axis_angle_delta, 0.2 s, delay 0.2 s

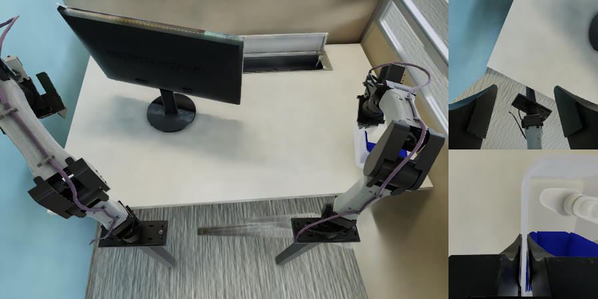R 331 -472 138, 40 -24 -88, -23 -96 16, 6. L 219 486 327, 43 26 -86, 51 -86 0, 87. Camera -193 39 870, 51 -3 -86, -2 -100 2

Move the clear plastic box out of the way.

right position: 0.0 -0.7 -3.1; rotation: 0.23 -0.50 0.83 4.9; gripper: 0.0
left position: 0.0 0.1 0.3; rotation: 0.49 -0.64 0.58 0.8
